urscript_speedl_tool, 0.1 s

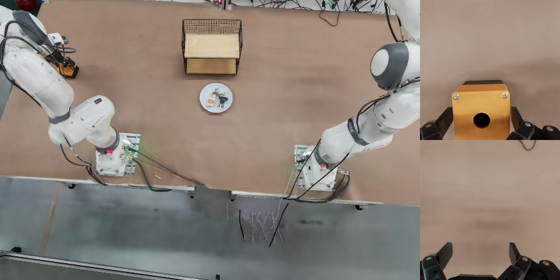R 580 799 853, 4 100 -6, 100 -4 -1, 83. L -817 1164 801, 0 100 0, 98 0 -20, 83. Camera 1209, 0 95 30, 100 0 0

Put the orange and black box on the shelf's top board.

speedl(in_tool([0.000, 0.000, 0.000, 0.00, 0.00, 0.00]), a=5) # right
rq_move(0) # right
speedl(in_tool([0.005, 0.001, -0.003, 0.00, 0.00, 0.00]), a=5) # left
rq_move(0) # left
